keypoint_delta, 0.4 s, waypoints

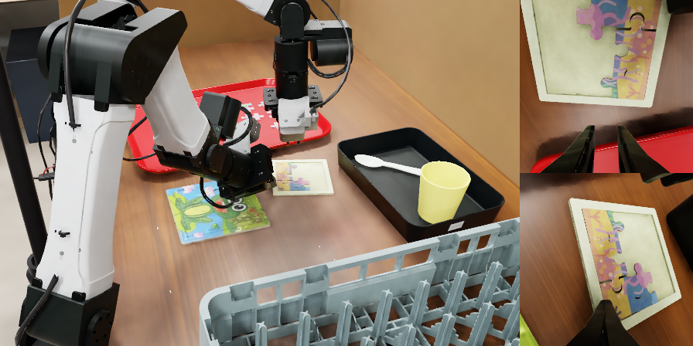R 21 552 753, 59 63 51, 80 -56 -23, 0. L 62 508 838, 6 100 1, -100 6 -6, 17. Camera 570, 0 58 82, 100 0 0

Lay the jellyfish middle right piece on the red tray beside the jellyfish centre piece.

R500503502498504496498504497 L520517449495499497504499494
